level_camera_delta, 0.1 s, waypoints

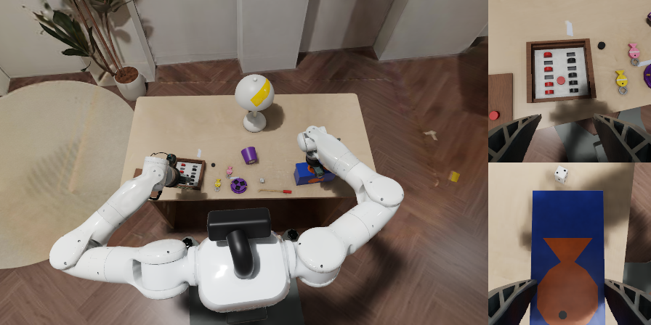R 314 1152 591, 25 97 4, 15 0 -99, 67. L -270 1084 504, 9 93 35, 98 -2 -19, 51. Camera 1251, 0 88 47, 100 0 0

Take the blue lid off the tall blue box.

R496474543501500499489 L492528511507516495479
